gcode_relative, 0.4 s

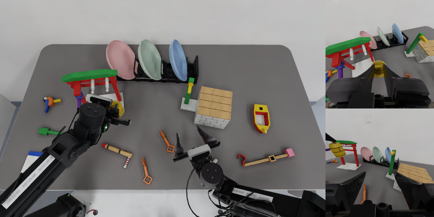R 261 -108 163, 94 33 -10, 33 -94 3, 78. L 330 158 238, 81 -18 -57, -25 -97 -4, 20. Camera -3 -9 880, 45 -1 -89, 0 -100 1

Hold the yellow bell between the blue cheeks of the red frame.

T1 G91 G1 X12.4 Y44.9 Z-6.3 A-0.4 B-3.7 C4.1 S78.1
T2 G91 G1 X7.9 Y11.4 Z2.4 A-1.4 B-0.1 C4.1 S0.0
